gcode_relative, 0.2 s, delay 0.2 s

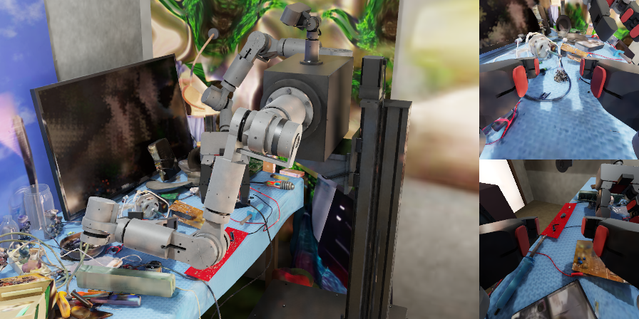R 267 18 106, -33 82 -47, 93 37 0, 106. L 444 175 54, 17 -92 -36, -98 -18 1, 106. Camera -420 1593 866, 35 -87 -34, -93 -37 0

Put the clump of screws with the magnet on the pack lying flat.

T2 G91 G1 X0.9 Y-1.1 Z-1.0
